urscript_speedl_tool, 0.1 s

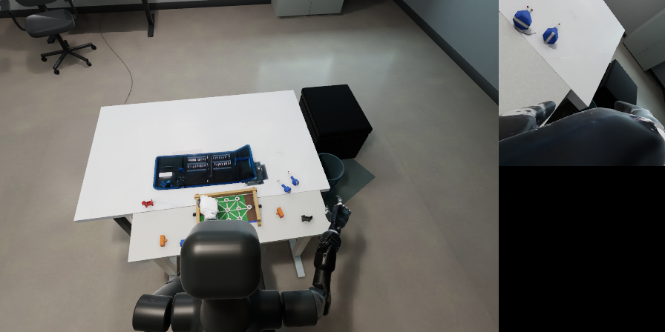R 410 1113 567, -22 40 89, 59 -67 45, 59, tips -34 77 169, -36 153 179, -33 94 115, -52 94 112, -70 99 108. L -195 1156 553, -42 86 31, 16 -26 95, 30, tips 3 90 164, 5 143 177, 14 99 111, 32 102 111, 50 107 111. Camera 1237, 1 82 57, 100 -2 0

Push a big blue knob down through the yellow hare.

speedl(in_tool([0.109, -0.121, 0.209, 0.59, 0.16, 0.39]), a=5) # right
rq_move(89) # right
set_thumb([0.000, 0.000, 0.000]) # right
set_index([0.000, 0.000, 0.000]) # right
set_middle([0.000, 0.000, 0.000]) # right
set_ring([0.000, 0.000, 0.000]) # right
set_little([0.000, 0.000, 0.000]) # right
speedl(in_tool([0.186, -0.038, -0.067, -0.78, -0.39, -0.31]), a=5) # left
rq_move(154) # left
set_thumb([0.000, 0.000, 0.000]) # left
set_index([0.000, 0.000, 0.000]) # left
set_middle([0.000, 0.000, 0.000]) # left
set_ring([0.000, 0.000, 0.000]) # left
set_little([0.000, 0.000, 0.000]) # left
